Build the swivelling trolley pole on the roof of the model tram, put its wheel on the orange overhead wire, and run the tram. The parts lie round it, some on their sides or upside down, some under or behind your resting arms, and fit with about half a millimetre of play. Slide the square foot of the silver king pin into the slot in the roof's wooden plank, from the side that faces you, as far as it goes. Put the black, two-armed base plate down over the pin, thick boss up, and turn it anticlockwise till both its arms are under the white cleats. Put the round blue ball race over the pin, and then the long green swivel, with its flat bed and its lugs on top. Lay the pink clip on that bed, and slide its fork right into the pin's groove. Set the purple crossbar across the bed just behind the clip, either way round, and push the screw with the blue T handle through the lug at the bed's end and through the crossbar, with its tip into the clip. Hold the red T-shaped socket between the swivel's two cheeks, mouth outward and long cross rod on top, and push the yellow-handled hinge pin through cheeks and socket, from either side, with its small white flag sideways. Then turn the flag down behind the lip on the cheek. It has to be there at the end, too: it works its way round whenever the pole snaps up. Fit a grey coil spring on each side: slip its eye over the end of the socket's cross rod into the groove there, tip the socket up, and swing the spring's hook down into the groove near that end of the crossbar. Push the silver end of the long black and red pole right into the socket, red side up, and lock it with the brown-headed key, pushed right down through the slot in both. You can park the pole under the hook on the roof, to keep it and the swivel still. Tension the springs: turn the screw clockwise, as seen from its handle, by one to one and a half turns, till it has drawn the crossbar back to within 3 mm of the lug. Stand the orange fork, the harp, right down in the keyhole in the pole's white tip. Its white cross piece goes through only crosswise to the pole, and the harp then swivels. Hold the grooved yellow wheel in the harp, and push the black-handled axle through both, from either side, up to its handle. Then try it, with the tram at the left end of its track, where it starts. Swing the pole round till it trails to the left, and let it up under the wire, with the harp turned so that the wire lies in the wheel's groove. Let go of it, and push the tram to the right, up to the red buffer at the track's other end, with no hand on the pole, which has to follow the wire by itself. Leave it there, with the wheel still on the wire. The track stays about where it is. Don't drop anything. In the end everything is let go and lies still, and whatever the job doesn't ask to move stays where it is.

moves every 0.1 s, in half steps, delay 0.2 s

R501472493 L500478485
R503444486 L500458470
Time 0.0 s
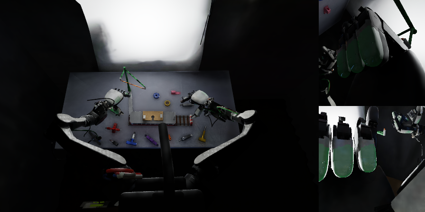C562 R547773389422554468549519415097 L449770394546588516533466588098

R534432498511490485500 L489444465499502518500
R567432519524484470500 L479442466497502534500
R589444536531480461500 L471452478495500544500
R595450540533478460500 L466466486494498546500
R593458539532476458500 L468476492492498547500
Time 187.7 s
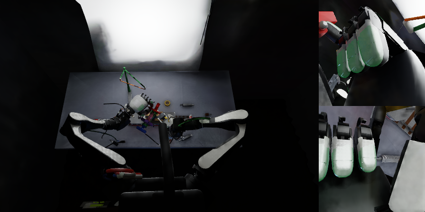C562 R517777372527544586524411538042 L490770387564574519546443568011

L498518501512498488492
L500514504500498500492
L499510509492496512492
L497510508491496508492
L499512503492498501492
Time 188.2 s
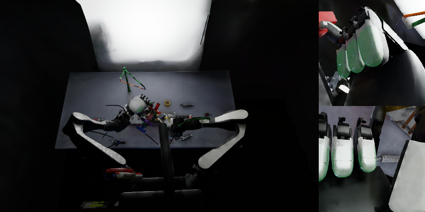C562 R517777372527544586524411538042 L490771387568570524543436564011

L497514503
L495514504
L497514503
L497514503
L497514503
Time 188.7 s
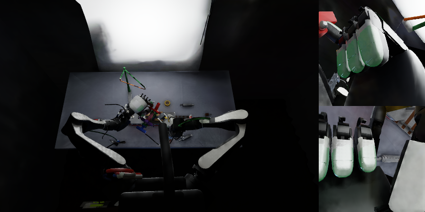C562 R517777372527544586524411538042 L490771388567571522544439566011

L497512503
L498510501
L500506500
L502506499
L500504500
L502496506496500506492
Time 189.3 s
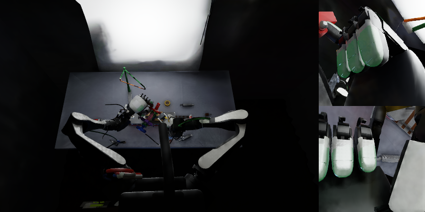C562 R517777371527544586524411538042 L490771388567571521543439566011

L504486509493500514492
L501492506503500503492
L499498503516500487492
L502496504511500491492
L502494506500498504492
L502494504495500504492
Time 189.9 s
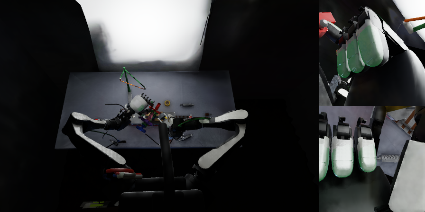C562 R517777371527544586523411538042 L490771388567571523544438565011

L501496502494500496492
L499496503
L499496503
L499496503
L500496500
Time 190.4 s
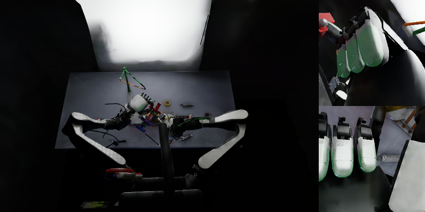C562 R517777371528544585524411538042 L490771389566572521544440567011

L500494500
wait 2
R503500497
R506498493
R507498495 L496498500503500503492
R504498498 L491498499506500508492
L491498499505500507492
L495498498
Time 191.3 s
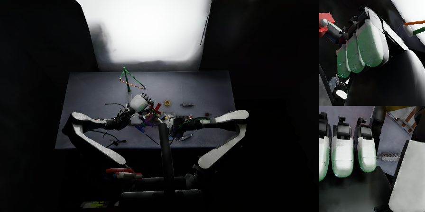C562 R518777371527544585524411539042 L491771389566572521544440567011

L496498500
L496498500
L496500502
L496500502
L496500502
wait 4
R497500499
R496502500
R494500502493500505490
R493498505487500510490
R493500503502500499490
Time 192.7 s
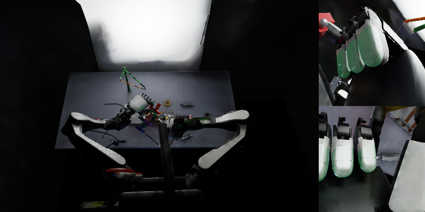C562 R518777371527544585524411539042 L490771388565573522545440566011

R492502501520504485490
R488500503507498495490
R485498504482494514490
R491500504492500508490
R495500504514506492490
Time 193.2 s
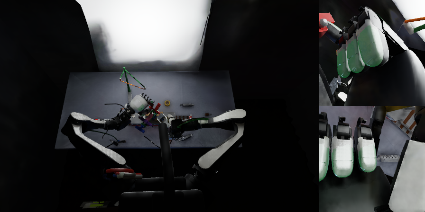C562 R517777372527543586522410538042 L490771388565573522545440566011

R489498505512498493490
R485498506499494503490
R490500507494498507490
R494500507
R493498505
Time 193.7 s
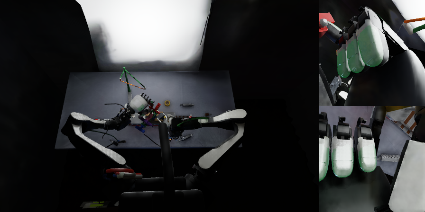C562 R517777372529544585522410539042 L490771388565573522545440566011

R493498505
R493498505
R491498504
R493498503
R493498503
R493498503
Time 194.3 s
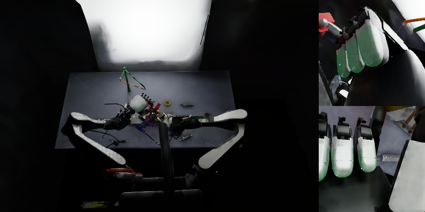C562 R517777372529545584523411540042 L490771389565573522545440566011

R494498502
R494498502
R494498502
R495500493501504502490
R496502486500510500490
R497502488502506499490
R497498493494506502490
R498496494488512507490
R495498493503508497490
R491498495522502484490
